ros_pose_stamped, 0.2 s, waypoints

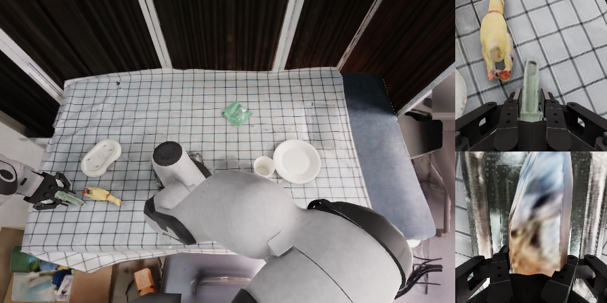R 426 147 38, -3 6 -100, 35 -94 -7, 40. L 393 551 30, -11 -31 -94, -94 33 0, 25. Camera 222 -24 885, 39 2 -92, 4 -100 -1
right_pose: {position: {x: 0.4262, y: 0.1465, z: 0.0377}, orientation: {x: -0.984, y: -0.176, z: 0.011, w: 0.033}}
right_gripper: {position: 0.0398}
left_pose: {position: {x: 0.3931, y: 0.5508, z: 0.0303}, orientation: {x: 0.571, y: -0.804, z: 0.096, w: 0.136}}
left_gripper: {position: 0.0249}

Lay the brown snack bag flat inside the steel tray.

right_pose: {position: {x: 0.4347, y: 0.1512, z: 0.0347}, orientation: {x: -0.984, y: -0.178, z: 0.006, w: 0.023}}
right_gripper: {position: 0.0399}
left_pose: {position: {x: 0.3984, y: 0.5539, z: 0.0250}, orientation: {x: 0.557, y: -0.813, z: 0.094, w: 0.139}}
left_gripper: {position: 0.0000}
